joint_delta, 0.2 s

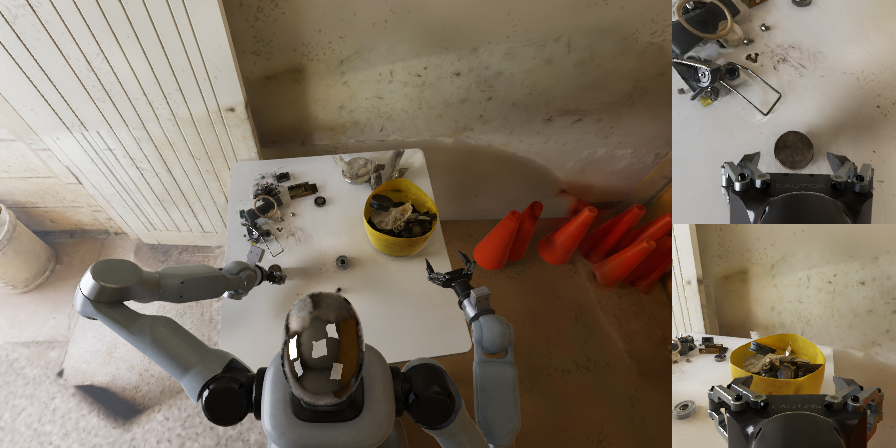R joints -97 58 72 133 43 -32 -22, 425 -335 221, 93 24 -27, 26 -97 2, 101. L joints 117 39 -55 -119 -119 10 -25, 464 205 27, 46 -19 -87, -38 -92 0, 86. Camera -161 -33 1328, 53 1 -84, -1 -100 -2

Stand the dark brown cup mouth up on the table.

L515510495513503494507493
